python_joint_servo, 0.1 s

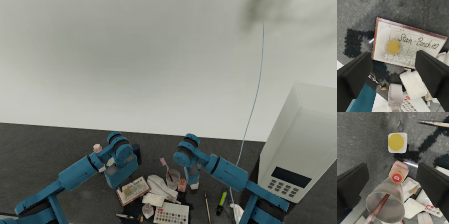R joints 144 -104 32 64 26 -102 -38, 528 -124 111, 21 -7 -98, -97 -11 -20, 64. L joints -124 -96 143 -80 -24 105 -103, 508 180 84, 0 1 -100, 74 -67 -1, 55. Torso joints 288. Base. Camera 51 1 802, 83 -4 -55, -4 -100 1
right.servo_j([2.512, -1.815, 0.566, 1.122, 0.455, -1.778, -0.664])
right.gripper.move(0.064)
left.servo_j([-2.171, -1.668, 2.490, -1.392, -0.423, 1.834, -1.805])
left.gripper.move(0.055)
torso.move(0.288)
base.move(0.000, 0.000, 0.000)

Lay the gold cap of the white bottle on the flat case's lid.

right.servo_j([2.571, -1.774, 0.589, 1.029, 0.613, -1.767, -0.511])
left.gripper.move(0.056)
